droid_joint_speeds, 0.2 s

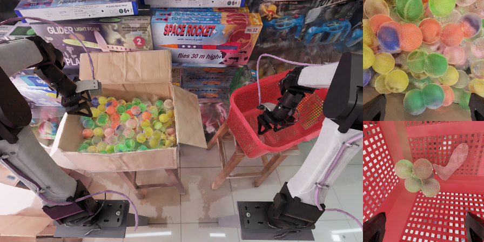R joints -15 123 77 -60 -4 -33, 306 -348 805, -24 13 -96, 28 -94 -19, 75. L joints 19 114 90 -70 12 88, 349 359 907, -1 -23 -97, -93 -36 10, 77. Camera -25 1 1421, 52 1 -85, 1 -100 -1

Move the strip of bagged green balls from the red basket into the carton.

[0.02, 0.06, -0.11, 0.16, 0.02, 0.02, 0.16, -0.01, 0.13, 0.06, -0.02, -0.03, 0.16, 0.14]
